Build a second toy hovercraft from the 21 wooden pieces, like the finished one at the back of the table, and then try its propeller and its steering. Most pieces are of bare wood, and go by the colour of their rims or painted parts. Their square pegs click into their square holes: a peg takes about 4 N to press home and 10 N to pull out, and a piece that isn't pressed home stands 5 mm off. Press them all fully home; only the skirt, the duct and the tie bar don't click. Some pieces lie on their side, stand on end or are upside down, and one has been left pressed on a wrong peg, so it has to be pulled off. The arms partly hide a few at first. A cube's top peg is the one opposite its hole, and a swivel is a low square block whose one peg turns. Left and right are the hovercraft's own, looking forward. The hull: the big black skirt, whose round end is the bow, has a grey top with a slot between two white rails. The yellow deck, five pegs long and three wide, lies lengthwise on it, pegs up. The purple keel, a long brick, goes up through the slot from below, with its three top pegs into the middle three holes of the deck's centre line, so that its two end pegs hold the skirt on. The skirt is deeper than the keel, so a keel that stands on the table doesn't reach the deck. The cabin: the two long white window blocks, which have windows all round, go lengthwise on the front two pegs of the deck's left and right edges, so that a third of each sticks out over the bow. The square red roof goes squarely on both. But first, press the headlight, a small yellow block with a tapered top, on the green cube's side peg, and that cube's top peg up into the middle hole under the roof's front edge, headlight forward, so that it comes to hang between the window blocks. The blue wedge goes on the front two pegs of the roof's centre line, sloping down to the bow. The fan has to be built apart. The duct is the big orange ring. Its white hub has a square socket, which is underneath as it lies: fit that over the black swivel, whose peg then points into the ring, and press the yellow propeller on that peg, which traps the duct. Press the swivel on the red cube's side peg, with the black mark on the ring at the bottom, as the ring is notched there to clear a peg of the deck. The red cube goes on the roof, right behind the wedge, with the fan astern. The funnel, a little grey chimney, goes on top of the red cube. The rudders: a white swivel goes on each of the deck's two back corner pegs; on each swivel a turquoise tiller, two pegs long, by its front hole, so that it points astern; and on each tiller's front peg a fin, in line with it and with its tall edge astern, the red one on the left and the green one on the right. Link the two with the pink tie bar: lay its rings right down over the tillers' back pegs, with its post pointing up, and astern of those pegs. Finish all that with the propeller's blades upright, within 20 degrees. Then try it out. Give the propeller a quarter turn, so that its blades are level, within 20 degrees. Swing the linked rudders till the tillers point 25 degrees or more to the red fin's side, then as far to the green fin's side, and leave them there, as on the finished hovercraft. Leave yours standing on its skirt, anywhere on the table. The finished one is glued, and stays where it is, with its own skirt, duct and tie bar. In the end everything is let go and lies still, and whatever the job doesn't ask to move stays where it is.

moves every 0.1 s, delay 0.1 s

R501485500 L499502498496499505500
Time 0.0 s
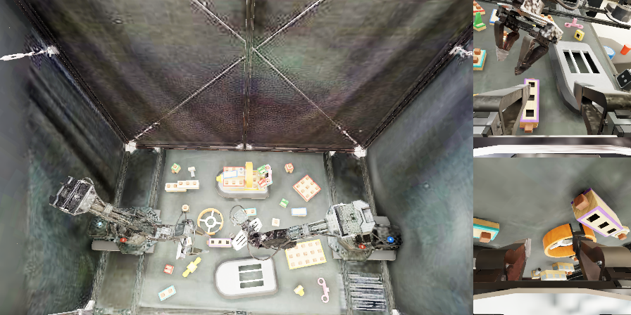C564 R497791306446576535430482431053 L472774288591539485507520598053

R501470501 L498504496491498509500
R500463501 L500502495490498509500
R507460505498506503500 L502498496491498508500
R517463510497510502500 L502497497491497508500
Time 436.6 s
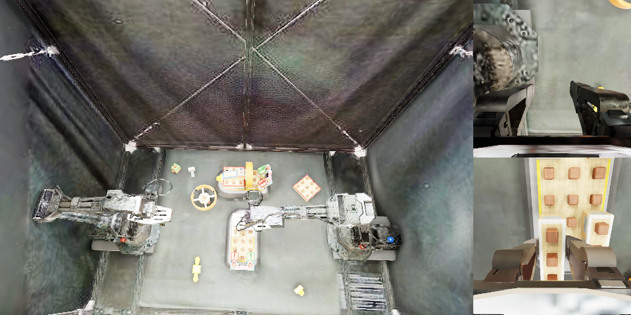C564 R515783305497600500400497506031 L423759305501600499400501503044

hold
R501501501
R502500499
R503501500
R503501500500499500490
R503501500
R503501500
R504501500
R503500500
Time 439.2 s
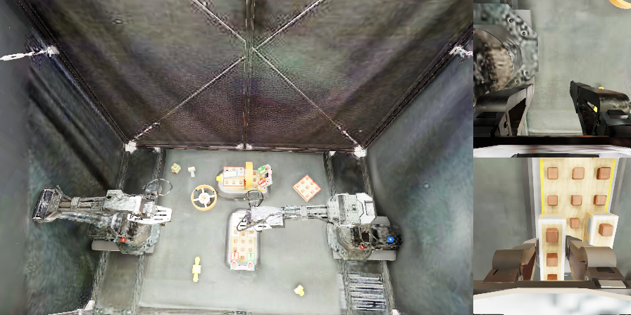C564 R516784305498600500400498505031 L423759305501600499400501503044

R501506500
R501505500
R500503500
R500502500
R500502501
R499503500
R499503500
R498502500
R497502500
R497503500
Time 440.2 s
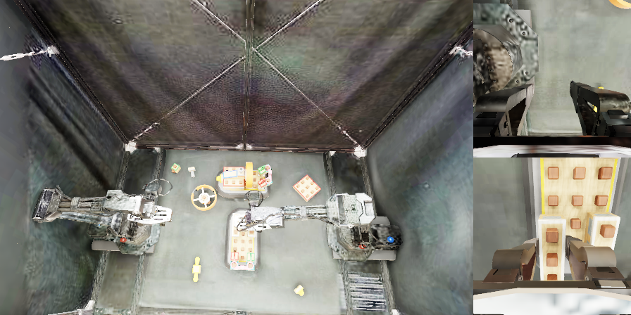C564 R515785305498600499400498505031 L423759305501600499400501503044

R497501500
R497498499
R497497500
R497497499
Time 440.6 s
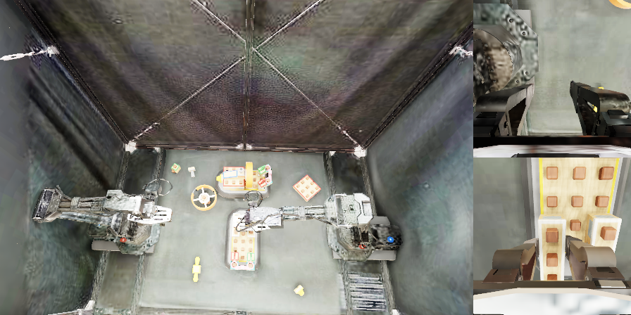C564 R516786305499600499400499505031 L423759305501600499400501503044

R497498499
R498498500
R498498500
R498498500
R498498500
R498498500
R498498500
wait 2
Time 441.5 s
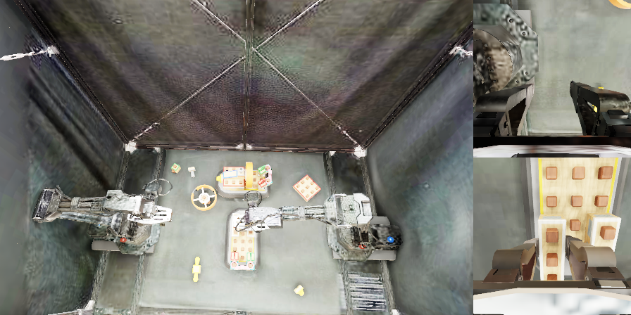C564 R515785305499600500400499504031 L423759305501600499400501503044

hold
R500501500
R501503499500500499490
R501505500
R501507500
R502509500
R501511500
R503514499500500498490
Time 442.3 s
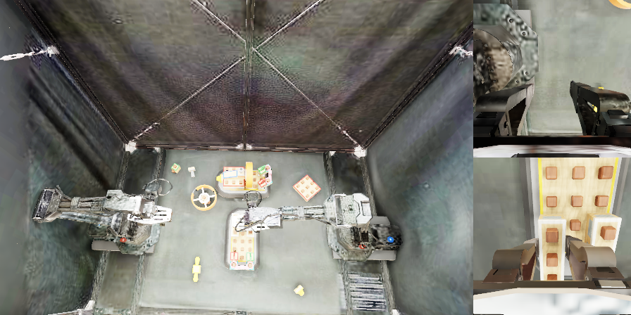C564 R514786305498600500400498504031 L423759305501600499400501503044

R506515499500500497490
R508517499499500496490
R509517499499500495490
R510518498499500495490
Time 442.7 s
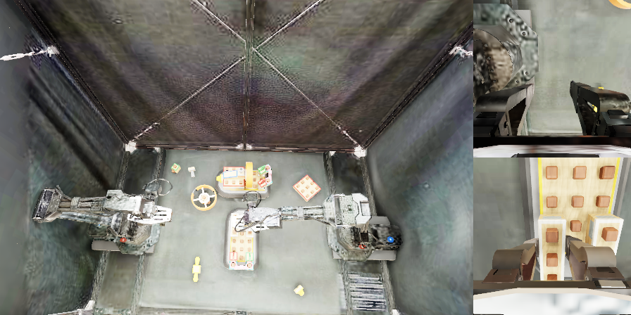C564 R514787305498600500400498504031 L423759305501600499400501503044

R511518499499500494490
R511518499500500494490
R510517499500500495490
R509513499499500496490
R507508499500500497490
R504504500500500499490
R503501500
R504502500
R504502500
R503502500
R503502499
R503503500
R503502500
R503502500
R503502500
R502502499
R503502500
R502502500
R502501500500500500516
R502500500500500500516
R502500499500500500513
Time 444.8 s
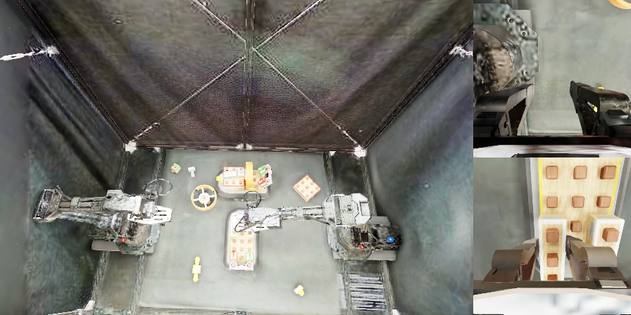C564 R515788305500600500400500504043 L423759305501600499400501503044

R498498500
R498497500
R497497500
R497497500
R498497501
R498497501
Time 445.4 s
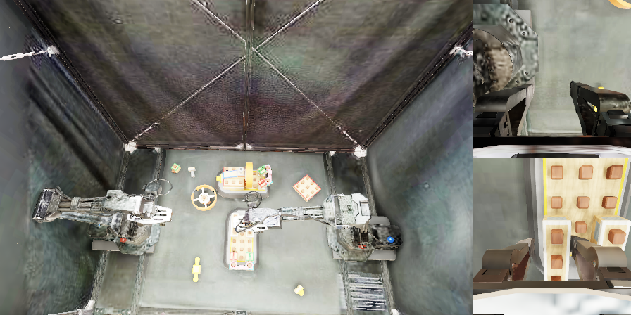C564 R515788305500600500400500504045 L423759305501600499400501503044

R498497501
R498497500
R499497500
R499497500
hold
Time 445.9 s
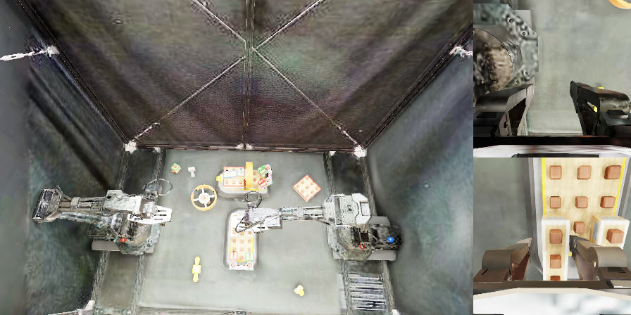C564 R515787305499600500400499504045 L423759305501600499400501503044

hold
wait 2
R501485500 L506504499497495498509
R503470500 L513508497494491496509
R502464500 L515510497493489497505
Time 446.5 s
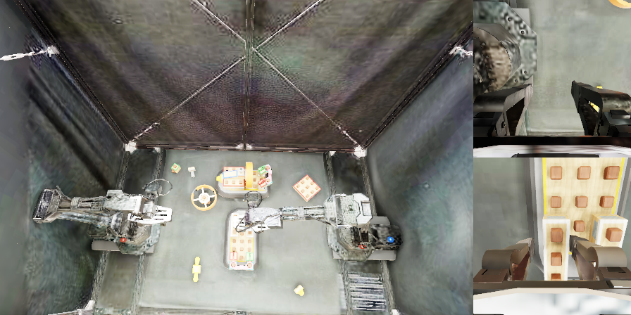C564 R516784305500600500400500504045 L425760304503600496400503499052

R511466499 L515510498493488497500
R521469498 L515510498493488497500
R529470497 L515510498493487496500
R524482498 L511507499495491497500
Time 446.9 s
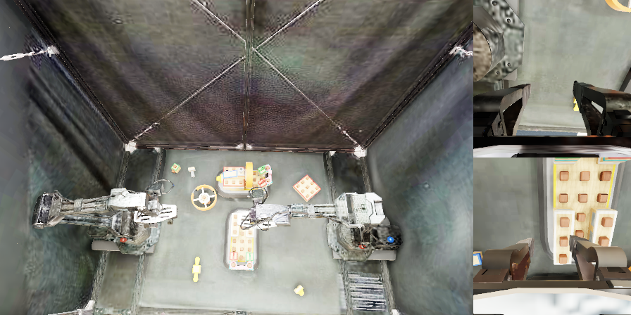C564 R522771305498600500400498504045 L430763304509599489401507484052

R526486497 L511506500495491497500
R531487496 L513507501494489497500
R536483496 L515508502494487496500
R527488497 L511507502495490497500
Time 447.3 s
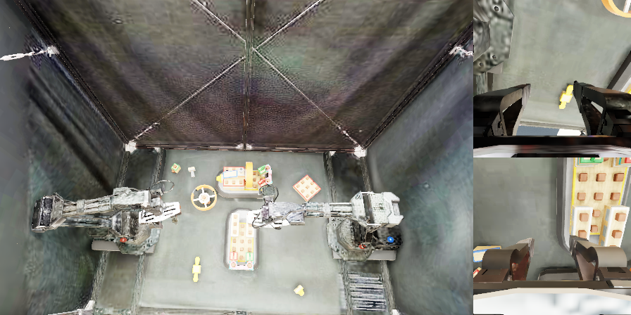C564 R531765304497600500400497504045 L435765305515598485404510472052

R529491497 L510506502495491497500
R534492496 L511506503495489497500
R539490496 L514507505494487497500
R529494496 L511505504496491498500
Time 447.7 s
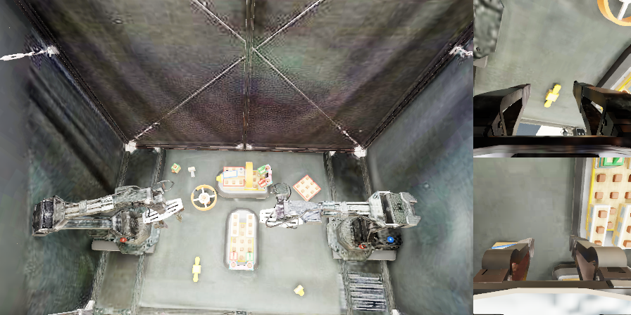C564 R542759304497600500400497505045 L439766306521596482409512460052

R529496496 L510505505496490497500
R534498495499499497500 L511505505495489496500
R540496495 L513505508495487496500
R530499497 L510504506496490497500
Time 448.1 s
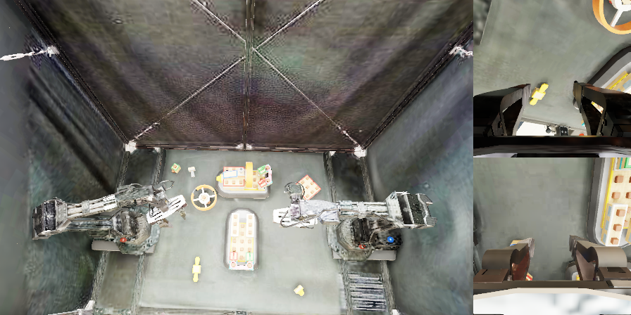C564 R554756303497600500400497504045 L443768308527594480415513449052

R531503497 L509504506496490497500
R535504497499500497500 L510505508496488496500
R541504496499499497500 L512505510495486496500
R530504498500499497500 L509504508496490497500
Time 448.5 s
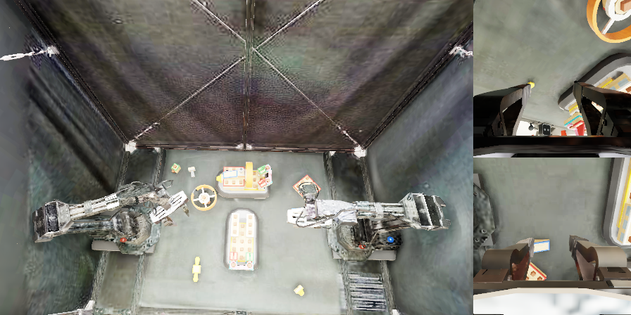C564 R566754302496600500400496504045 L446769311533592480423514438052

R530507497500499497500 L508504509496490497500
R534510497500500496500 L509504510496488496500
R540511496499499496500 L510504512496486496500
R530510497499499496500 L508503509497490497500
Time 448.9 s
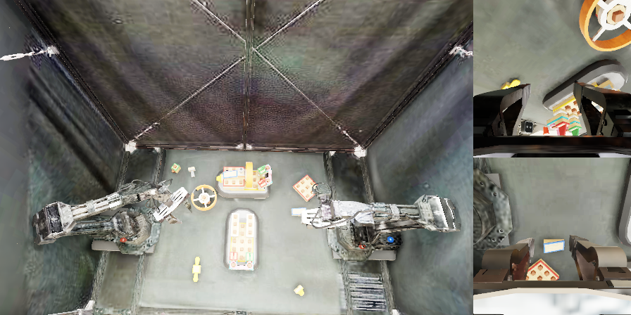C564 R578755301495600500400495504045 L449770315539590481432515428052

R530512497499499496500 L508504512497489497500
R533515497499500496500 L509504516496485496500
R531515497500500496500 L508504516496485496500
R518511499500500496500 L508504519496483495500
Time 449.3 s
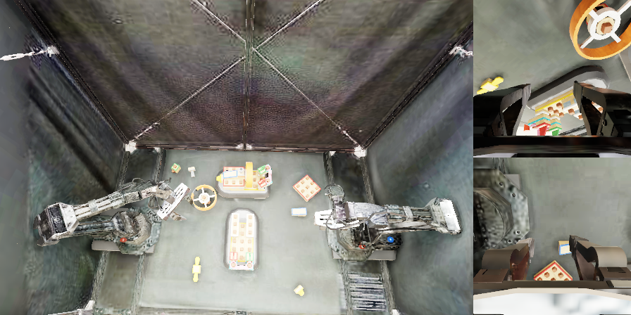C564 R589757301495600500400495504045 L452772320545588485444515419052

R508508500499499495500 L509505523495481494500
R502506500499499495500 L508506528495478494500
R501506500499500495500 L507506530495477494500
R501506500499500496500 L505506531496477494500
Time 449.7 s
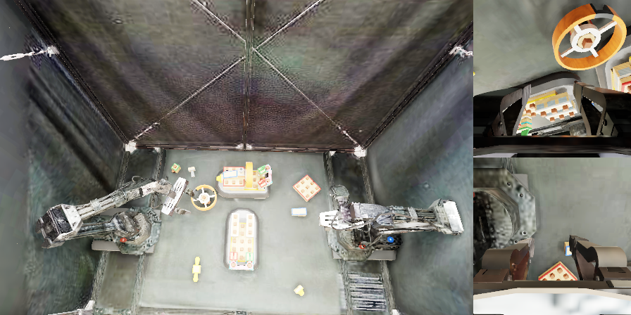C564 R590758300495600500400495503045 L454774329553584492465513407052

R500506501500500496500 L503506532496477494500
R500505500500500496500 L499506533496477495500
R500503500 L497506534496477495500
L494507534497477495500
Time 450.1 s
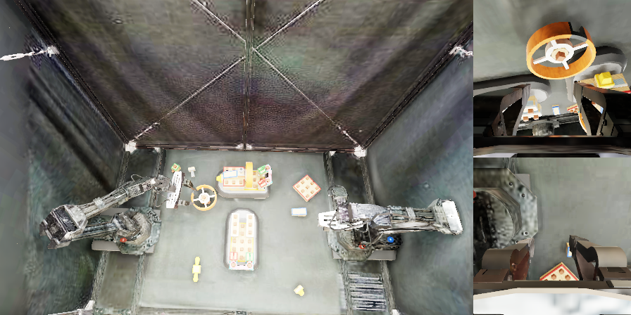C564 R591759300498600499400498503045 L454776340559581504492511401052

L493507534497476495500
L490507534497476495500
L487507534497476496500
L484507535498476496500
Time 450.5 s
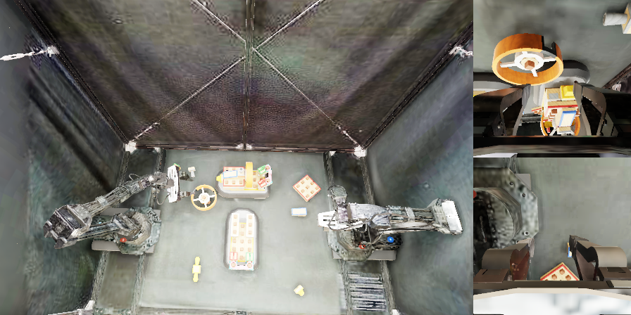C564 R591759301499600500400499503045 L451778352560578518520508402052

L482508533498476496500
L479509532498476496500
L477509531498476497500
L474509530498476497500
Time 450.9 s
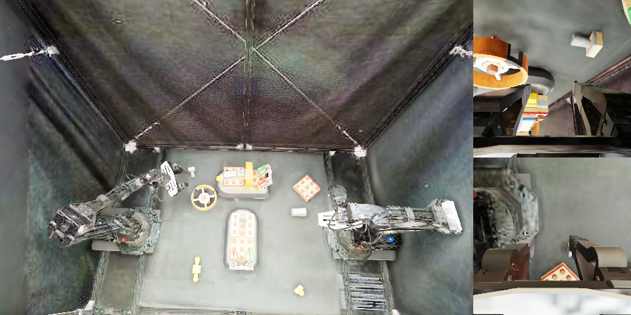C564 R591759301499600500400499503045 L444781364555576533546505411052

L472509528498476497500
L469509527498476497500
L467510525498476498500
L477507516499483499500
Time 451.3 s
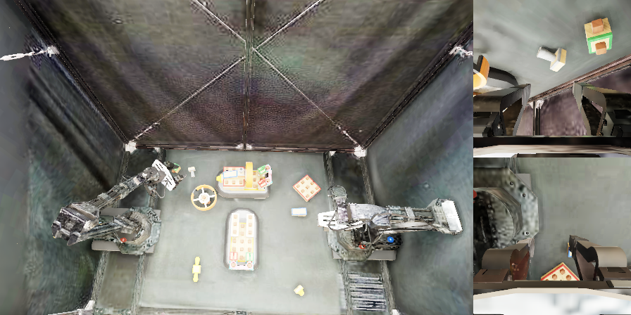C564 R591759300499600500400499503045 L433785373546576546568502427052

L480506513499486499500
L480507511499486499500
L477507512499485499500
L483505508499489499500
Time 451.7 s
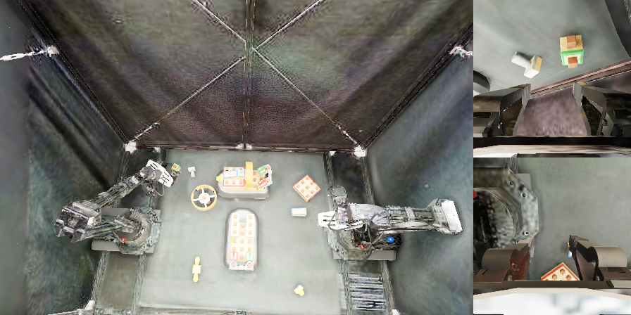C564 R591759300499600500400499503045 L426787377539576552579502439052

L490507505499493499500
L494509504500495499500
L495510503500495499500
L495509503499495499500
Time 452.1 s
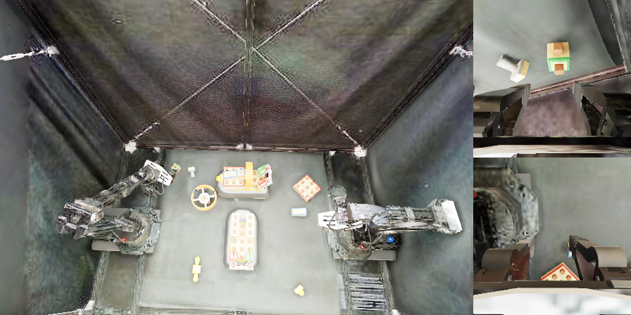C564 R591759300499600500400499503045 L424789379536576554582502443052

L495509503499495499500
L495508503499496499500
L496508503499495499500
L496507502499495499500
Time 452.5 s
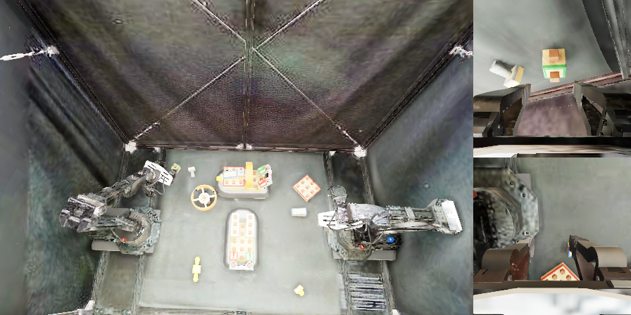C564 R591759300499600500400499503045 L423792381534577554584502445052

L497503501499496498500
L499501499499498498500
hold
hold
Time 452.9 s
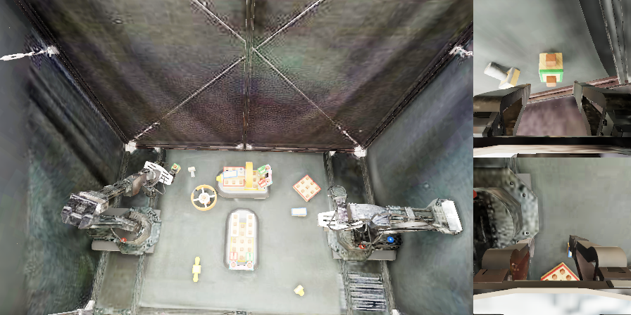C564 R591759300499600500400499503045 L422793381533577555585501447052

L499499499
L499500498
hold
hold
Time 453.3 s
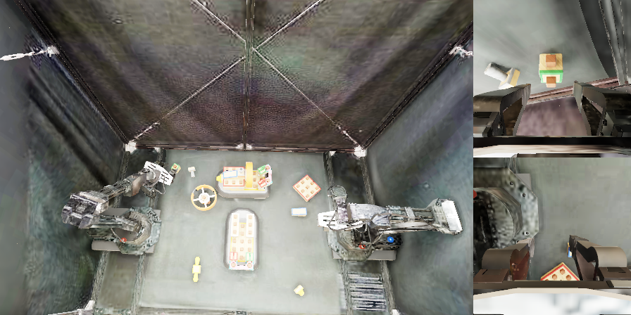C564 R591759300499600500400499503045 L422794381533577554585500448052

hold
hold
L499502500
L499504500
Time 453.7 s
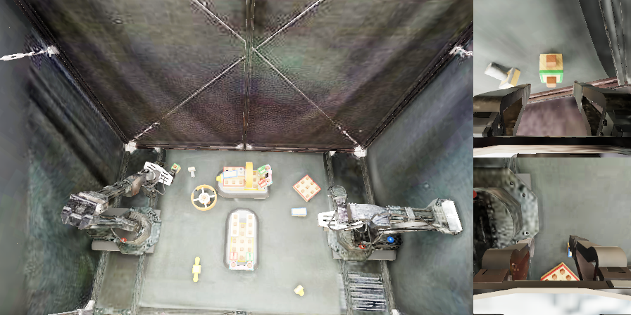C564 R591759300499600500400499503045 L422793381533577555585501447052

L500507501
L501509502
L501508502
L501508501
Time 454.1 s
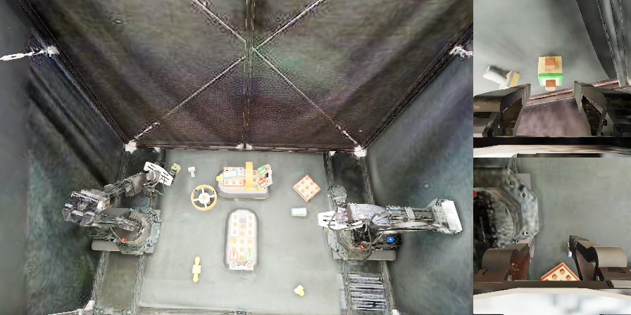C564 R591759300499600500400499503045 L422795381533577555585501447052

L502508502
L502507502
L503508502
L503508503
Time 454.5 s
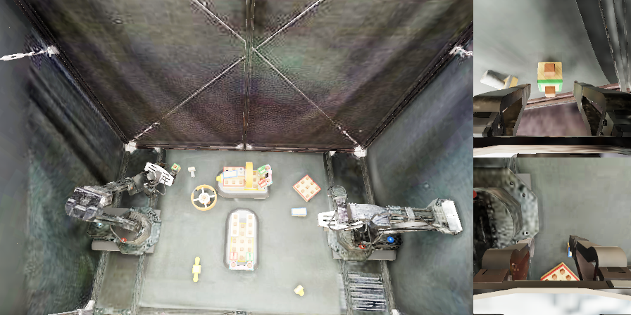C564 R591759300499600500400499503045 L422798381533577555585501448052

L503507502
L503507502
L503507503
L504506503
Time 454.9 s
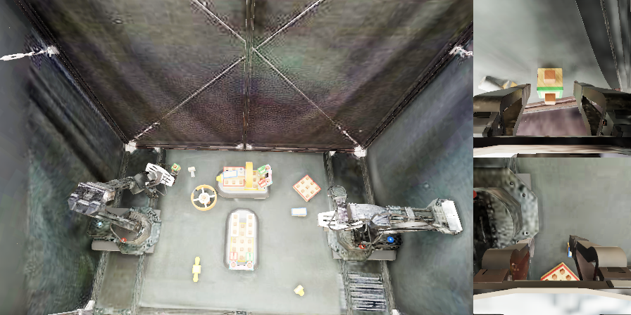C564 R591759300499600500400499503045 L422801382533577554585500448052

L503503503
L503501503
L503499503
L504499502
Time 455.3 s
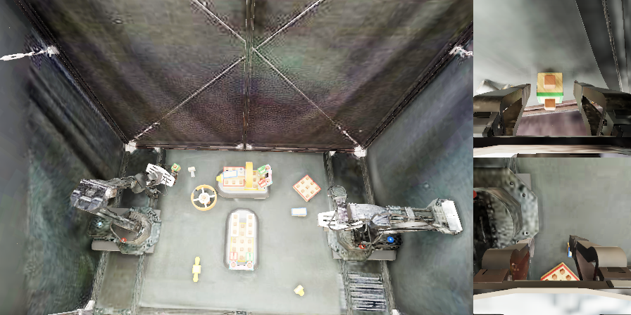C564 R591759300499600500400499503045 L422802382533577554586500448052

L504499502
L503499503
L503499502
L502499501
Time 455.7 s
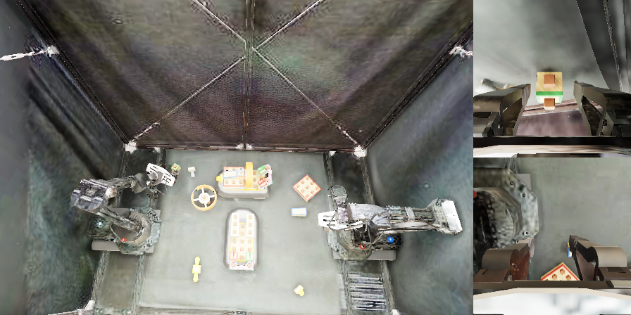C564 R591759300499600500400499503045 L423801383533577554586500448052

hold
hold
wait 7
L500500500500500500460
L500500500500500500460
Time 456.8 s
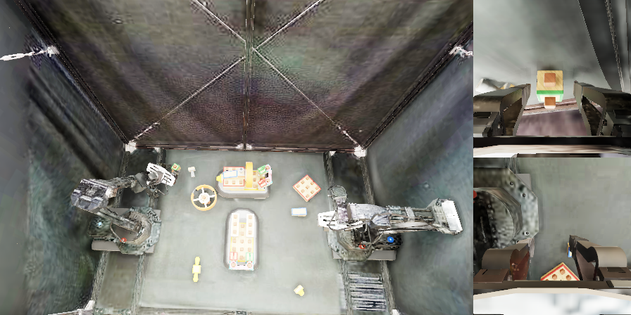C564 R591759300499600500400499503045 L423801383533577554586500448040

L500500500500500500461
L500500500500500500470
L500500500500500500470
L500500500500500500470
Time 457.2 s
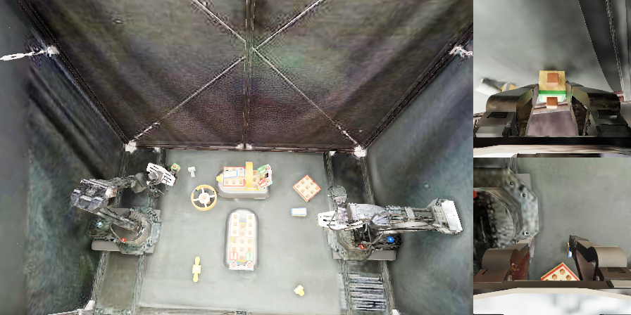C564 R591759300499600500400499503045 L423801383533577554585500448031

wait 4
L503486500500500499490
L503481501
L504475502502502500490
L503473504503503500490
L514460507505506496490
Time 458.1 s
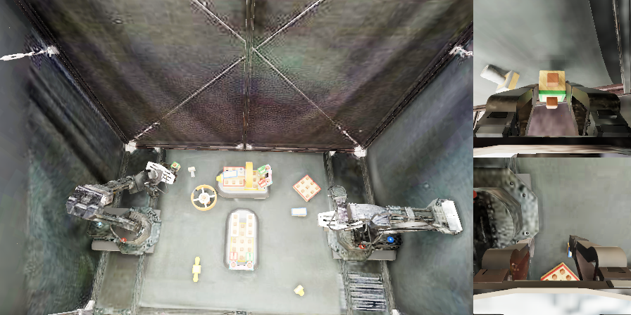C564 R591759300499600500400499503045 L424795383535576554586497449031

L525449509508510492490
L528442505506512492490
L518458501504509495490
L516455498502509497490
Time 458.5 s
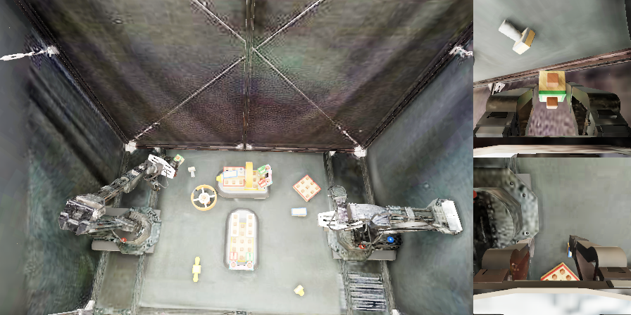C564 R591759300499600500400499503045 L432779385548569554580491441031

L504454496500505501490
L496461497500502504490
L483459496499499510490
L480459501502499514490
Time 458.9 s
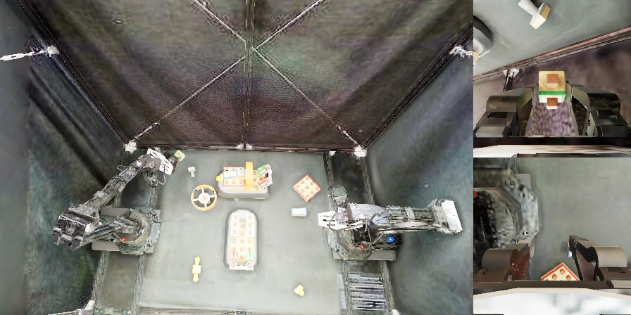C564 R591759300499600500400499503045 L433766383548572550579491439031

L481457506507501518490
L496469508510509515490
L512478507510515512490
L522485506509518509490
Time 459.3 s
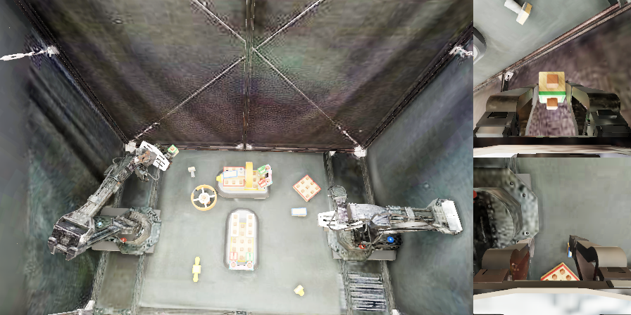C564 R591759300499600500400499503045 L431755384539576552573509432031

L526489505508519508490
L527490503508520507490
L527490503508520506490
L528490503509519505490
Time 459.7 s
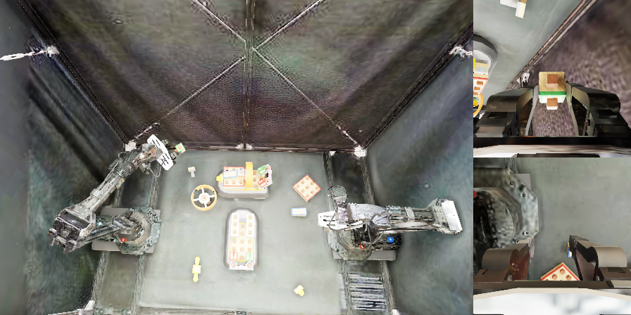C564 R591759300499600500400499503045 L439753384543576548552523417031

L529490502509519505490
L529490502509519505490
L529490501509519505490
L530490499509520505490
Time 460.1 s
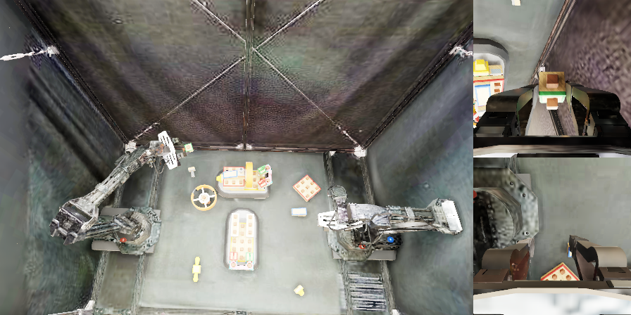C564 R591759300499600500400499503045 L449751384548576544528534410031

L530490499510520504490
L530490498510519504490
L530491497510519504490
L531490496510519504490
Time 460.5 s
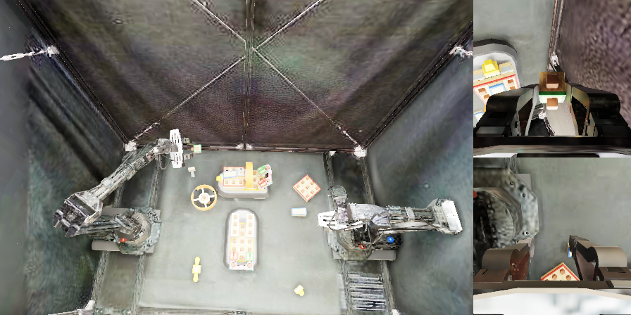C564 R591759300499600500400499503045 L459750382553575539503544410031

L531491496511520504490
L530491495511520503490
L530491494511519503490
L530491493511519502490
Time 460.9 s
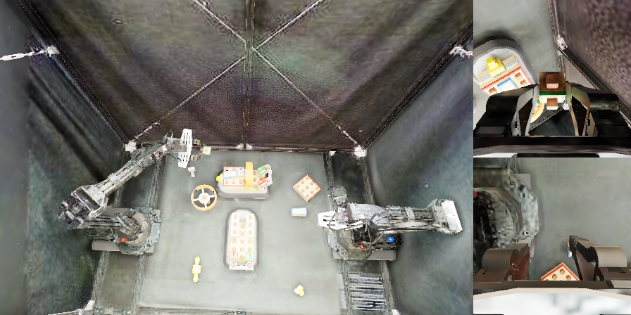C564 R591759300499600500400499503045 L469749380557575533478553418031

L531491492511519502490
L530491492511519502490
L530491491511519502490
L530491490512520502490
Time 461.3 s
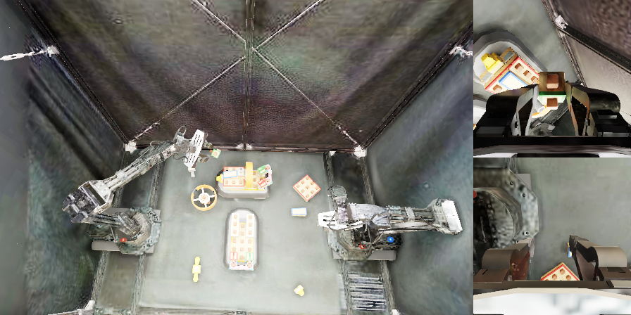C564 R591759300499600500400499503045 L479749376561574527456560433031

L530491489512520501490
L530491487512519501490
L530491487512519500490
L530491486512519500490
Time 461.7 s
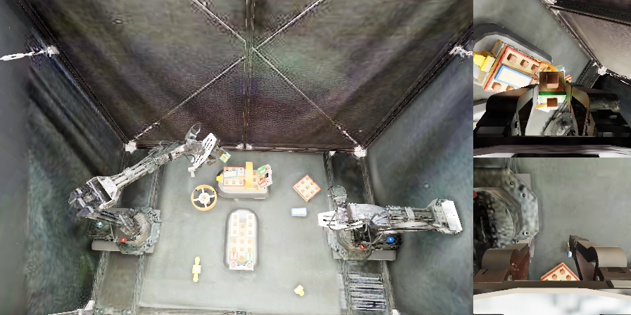C564 R591759300499600500400499503045 L489748371564574521440566455031

L530491486512519500490
L529492484512519500490
L529491484513520499490
L529491483513520499490
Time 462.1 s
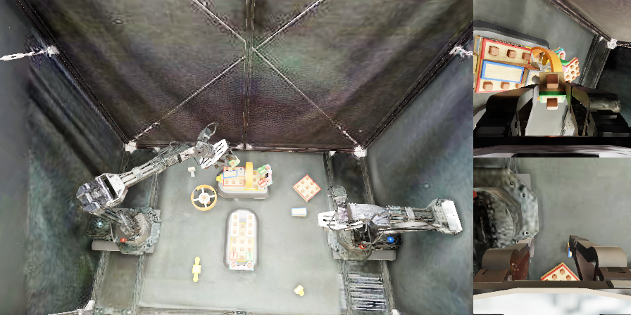C564 R591759300499600500400499503045 L498749366566573515429568480031

L529491482512519498490
L528490481512519498490
L528491480512519498490
L528491479513519497490
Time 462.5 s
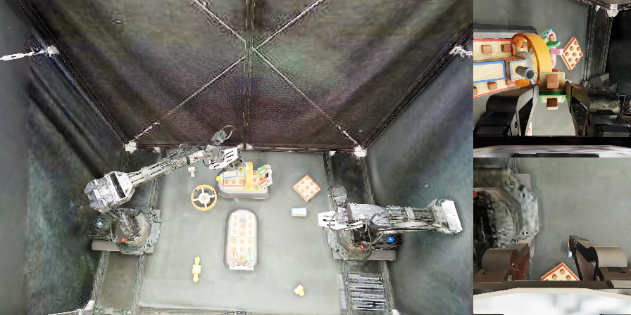C564 R591759300499600500400499503045 L508749359568573508427568507031

L528491478513519497490
L527491478513519496490
L527490477513519496490
L526491476512519496490
